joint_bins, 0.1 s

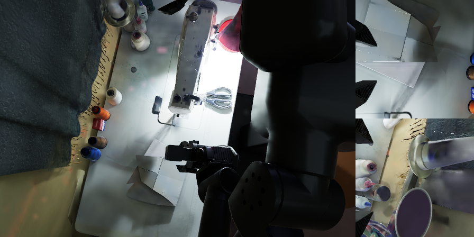R joints 31 -9 -22 -129 -1 36 37, 370 -322 258, 77 25 -59, 30 -95 -1, 103. L joints -27 56 -106 -119 82 -20 68, 178 188 97, 38 7 -92, 12 -99 -3, 59. Camera 185 208 1141, 3 -15 -99, -98 -20 0

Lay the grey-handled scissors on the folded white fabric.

128 128 128 128 128 128 128 255 128 130 123 128 116 132 121 156
